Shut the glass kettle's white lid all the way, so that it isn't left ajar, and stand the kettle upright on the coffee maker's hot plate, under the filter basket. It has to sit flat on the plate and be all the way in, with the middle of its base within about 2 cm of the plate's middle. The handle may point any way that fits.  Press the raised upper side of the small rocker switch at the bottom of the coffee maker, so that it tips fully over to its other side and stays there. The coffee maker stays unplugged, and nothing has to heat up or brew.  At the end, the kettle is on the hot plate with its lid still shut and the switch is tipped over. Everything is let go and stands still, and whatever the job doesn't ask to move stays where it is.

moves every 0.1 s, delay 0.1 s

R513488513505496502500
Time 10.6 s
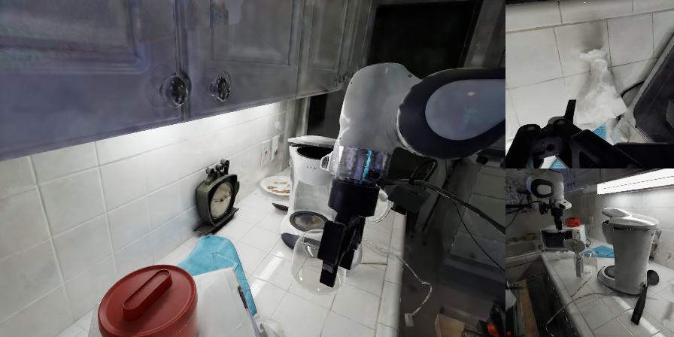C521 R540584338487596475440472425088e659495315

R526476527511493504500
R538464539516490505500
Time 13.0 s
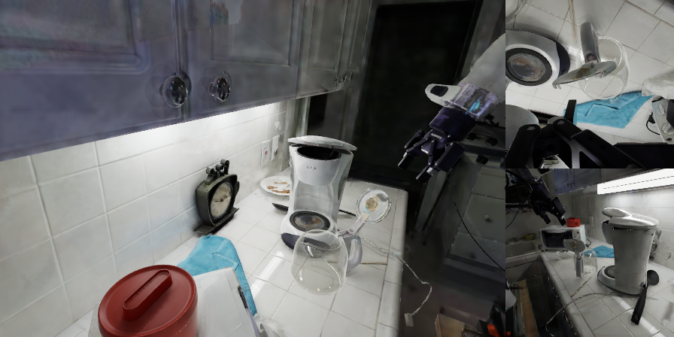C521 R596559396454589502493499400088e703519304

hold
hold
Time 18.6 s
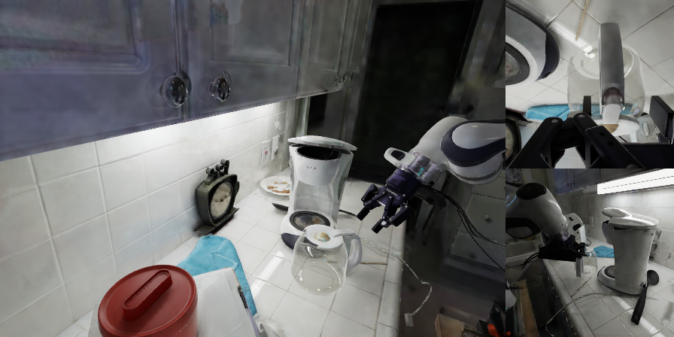C521 R582598405439578484525500403061e702517332

R500497501
R499498501
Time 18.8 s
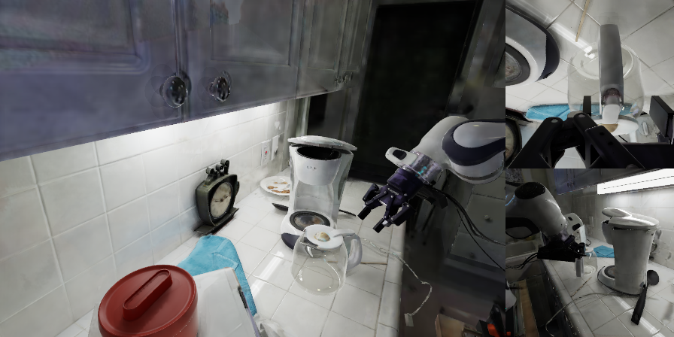C521 R583598405439578484525500403061e702517331

hold
hold
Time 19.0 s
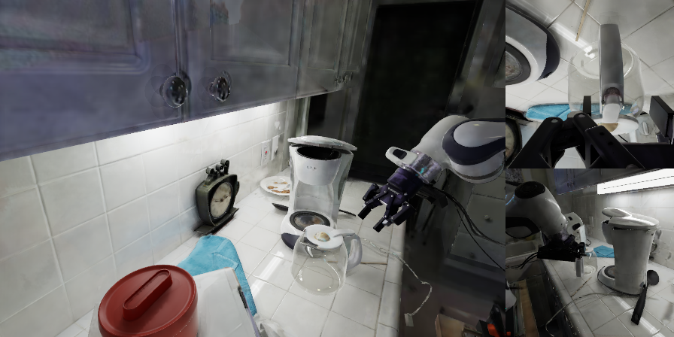C521 R583598405439578484525500403061e702517331

hold
hold
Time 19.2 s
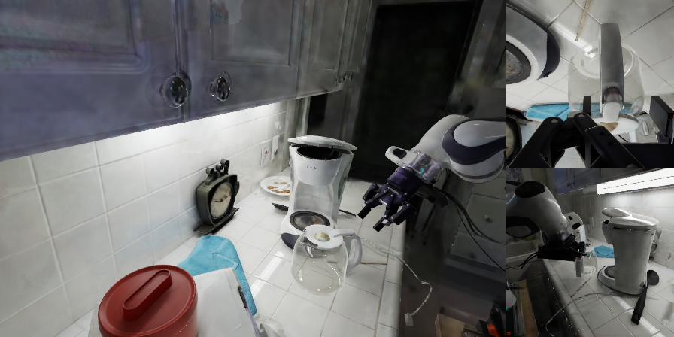C521 R583597405439578484526500403061e702517331

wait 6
R487507497499499502500
R476513493499499503500
R467518491498499505500
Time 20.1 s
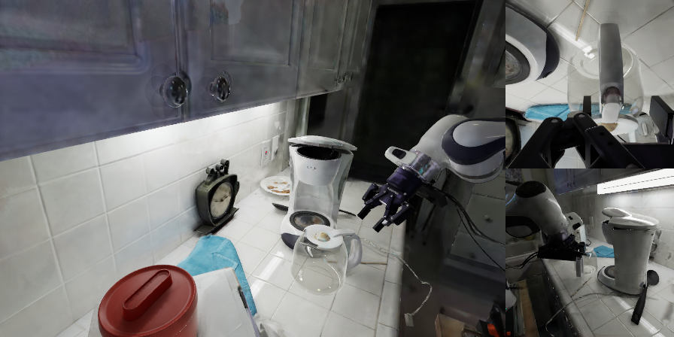C521 R582598405440578484526500404061e702517332

R464519491498500506500
R468518492498501506500
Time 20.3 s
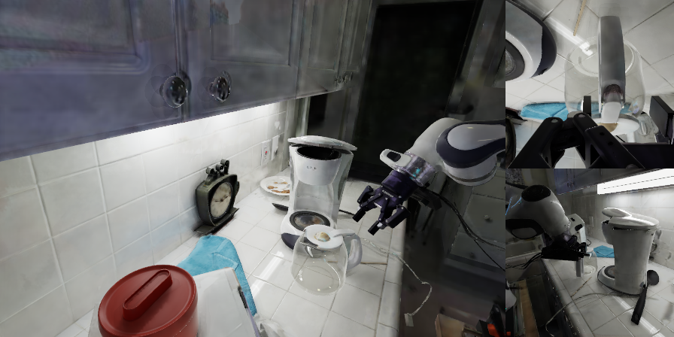C521 R578600403439577482528500404061e701517336

R478513496499501505500
R482511497499502505500
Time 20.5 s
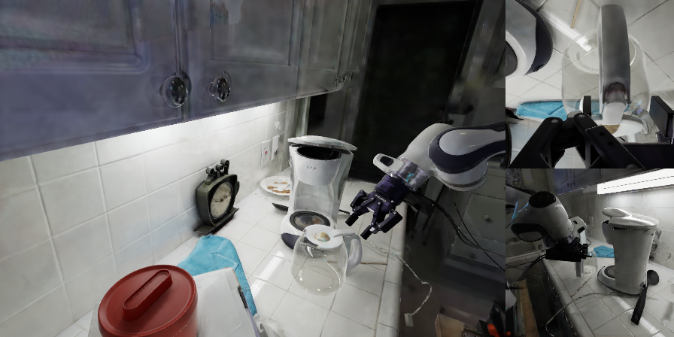C521 R573602402438576481528499404061e699516340

R485509498500502505500
R485509498500502505500
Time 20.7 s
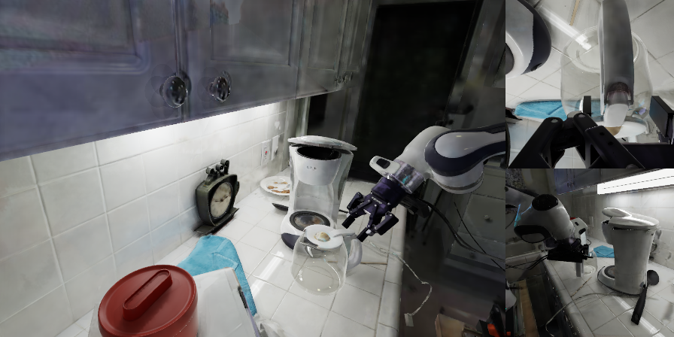C521 R571603402437576481528499404061e698516342

R486508497500501505500
R487508497500501505500
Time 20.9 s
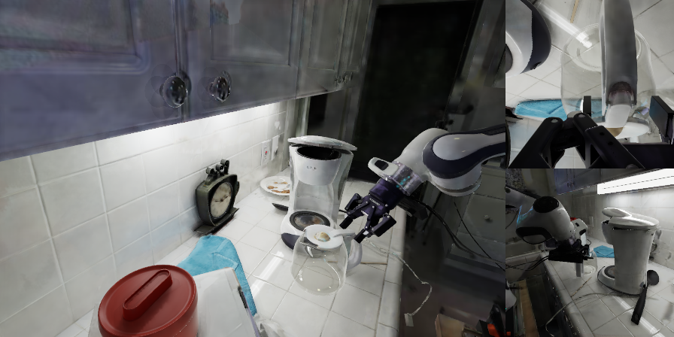C521 R570604401437575481528499404061e697516343

R487508498500501504500
R488508498500501504500
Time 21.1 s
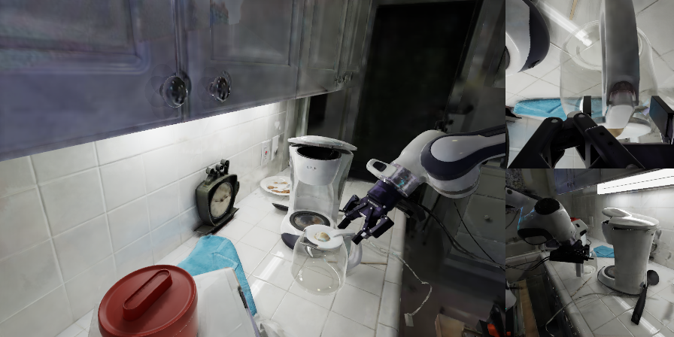C521 R568605401436574481528499404061e697516345

R488508498500501504500
R491506499500501504500
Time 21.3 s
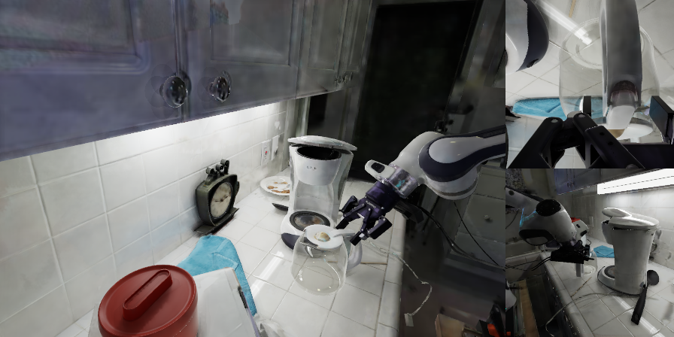C521 R567606400436574480528499404061e696516346

R494505500500501504500
R496504500500501503500
